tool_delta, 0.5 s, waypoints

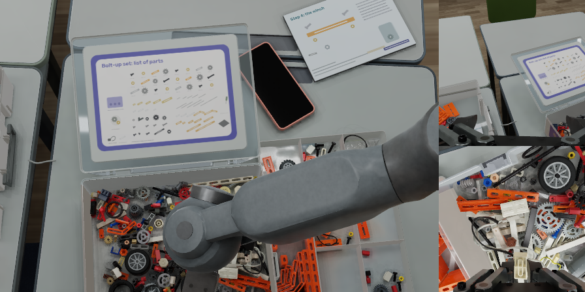R 23 1162 241, 14 97 21, -95 7 30, 15. L -366 900 167, 27 57 77, 94 1 -33, 101. Camera 1223, 0 95 32, 100 0 0

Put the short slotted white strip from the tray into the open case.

R502501501500501500512
